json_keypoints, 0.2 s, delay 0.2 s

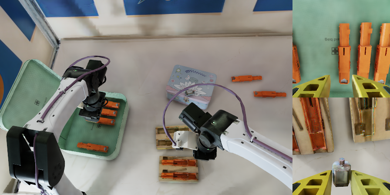R 209 -94 77, 2 6 -100, 100 -9 1, 19. L 329 288 94, -1 18 -98, 99 -13 -3, 24. Camera 11 7 856, 45 11 -89, 5 -99 -10
{"right": {"points": [207.2, -101.0, 197.0, 189.7, -91.8, 77.1, 228.5, -95.2, 77.5]}, "left": {"points": [329.3, 266.4, 212.5, 350.3, 285.1, 93.8, 307.0, 290.9, 95.1]}}

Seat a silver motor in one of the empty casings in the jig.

{"right": {"points": [132.0, -88.6, 181.5, 118.8, -66.1, 63.1, 152.2, -66.1, 64.1]}, "left": {"points": [329.4, 266.4, 212.6, 349.9, 285.2, 93.9, 307.3, 290.9, 95.2]}}
